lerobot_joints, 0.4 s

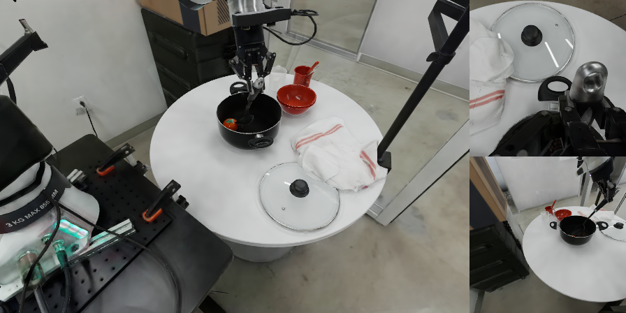R joints 21 31 -25 -109 -16 118 -48, 540 -116 278, -33 -44 -84, -82 57 2, 24. Camera 73 -434 650, 49 43 -76, 63 -78 -4
{"j1.pos": 20.6, "j2.pos": 31.3, "j3.pos": -24.6, "j4.pos": -108.7, "j5.pos": -16.1, "j6.pos": 117.7, "j7.pos": -47.6, "grip.pos": 27}

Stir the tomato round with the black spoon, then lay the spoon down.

{"j1.pos": 27.4, "j2.pos": 34.9, "j3.pos": -24.9, "j4.pos": -103.0, "j5.pos": -17.7, "j6.pos": 101.8, "j7.pos": -37.5, "grip.pos": 0}
